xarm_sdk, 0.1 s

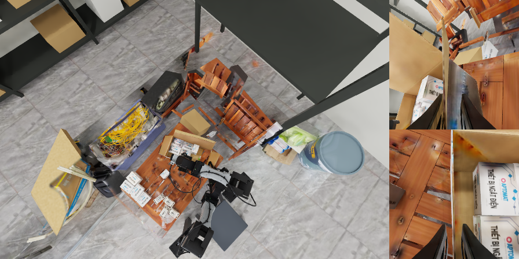R 383 -62 58, 53 22 -82, 47 -88 6, 18. L 228 -198 93, 74 -59 -32, -57 -30 -76, 20. Camera 252 -73 1255, 18 -17 -97, -68 -73 0
right.set_servo_cartesian([382.9, -61.7, 57.8, 175.7, -34.7, 30.5])
right.set_gripper_position(159)
left.set_servo_cartesian([228.0, -198.4, 92.7, -112.9, -33.9, -115.3])
left.set_gripper_position(172)

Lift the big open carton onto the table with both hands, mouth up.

right.set_servo_cartesian([378.2, -62.7, 54.9, 176.3, -33.3, 30.2])
right.set_gripper_position(529)
left.set_servo_cartesian([230.6, -199.9, 96.1, -112.0, -33.3, -115.5])
left.set_gripper_position(434)
